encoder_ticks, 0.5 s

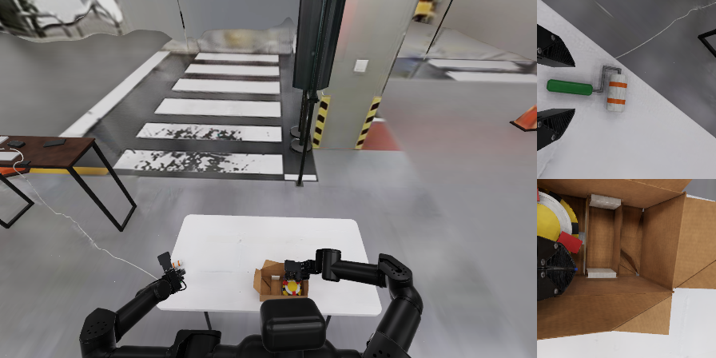R joints -85 -44 113 -108 -45 30 17, 415 -51 91, 13 47 -87, 99 3 16, 3. L joints 1 86 -32 -103 118 7 41, 404 538 87, 44 29 -85, 55 -83 0, 50. Camera -52 58 1299, 70 1 -71, 3 -100 2
1085,1549,3335,820,1539,2395,2246,3,2058,3032,1685,875,3394,2124,2510,50

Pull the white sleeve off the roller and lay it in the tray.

1086,1549,3337,823,1539,2394,2245,0,2005,2933,1680,993,3287,2224,2446,50
